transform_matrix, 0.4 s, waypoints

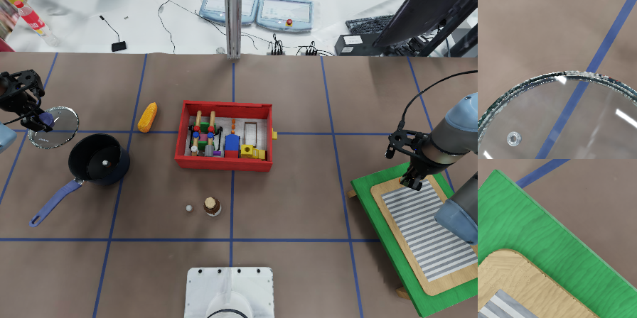R 367 -524 155, -13 -22 -97, 86 -51 0, 20. L 584 630 109, 0 0 -100, -87 -49 0, 63. Camera 188 -20 788, 36 -1 -93, 0 -100 1
right matrix: 0.495 0.859 -0.130 0.367 0.831 -0.512 -0.217 -0.524 -0.253 0.000 -0.967 0.155; gripper: 0.020
left matrix: 0.494 -0.869 -0.004 0.584 -0.869 -0.494 0.003 0.630 -0.004 0.002 -1.000 0.109; gripper: 0.063

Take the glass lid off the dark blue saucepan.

right matrix: 0.495 0.859 -0.129 0.367 0.831 -0.512 -0.218 -0.524 -0.253 0.001 -0.967 0.155; gripper: 0.000
left matrix: 0.491 -0.871 0.004 0.586 -0.871 -0.491 0.000 0.633 0.002 -0.004 -1.000 0.106; gripper: 0.023
